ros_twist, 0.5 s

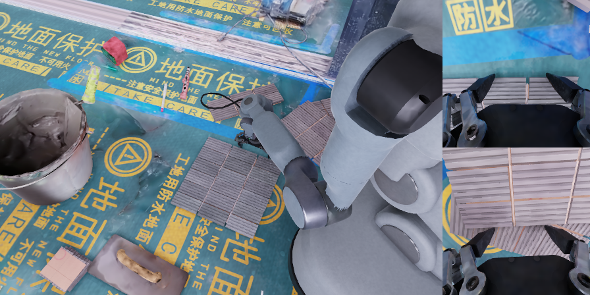R 254 -258 8, -1 4 -100, 99 10 0, 101. L 362 86 4, 10 -15 -98, -86 -51 -1, 101. Camera -135 568 1054, 46 -31 -83, -56 -83 0

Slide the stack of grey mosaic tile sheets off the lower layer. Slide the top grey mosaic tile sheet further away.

right_twist: {linear: {x: -0.017, y: 0.115, z: 0.001}, angular: {x: 0.03, y: 0.00, z: -0.12}}
right_gripper: {position: 0.101}
left_twist: {linear: {x: -0.098, y: 0.054, z: 0.001}, angular: {x: 0.06, y: 0.03, z: -0.38}}
left_gripper: {position: 0.101}
